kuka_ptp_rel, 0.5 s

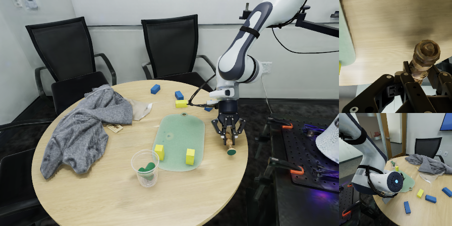R joints -68 45 39 -140 6 144 -143, 346 -9 43, -17 67 -72, -97 -26 -1, 30. Camera 405 574 651, 23 -73 -64, -96 -27 -3

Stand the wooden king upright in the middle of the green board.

PTP_REL {A1 11.51, A2 -13.76, A3 1.10, A4 -6.13, A5 0.82, A6 14.49, A7 17.66}
GRIP(0.1)
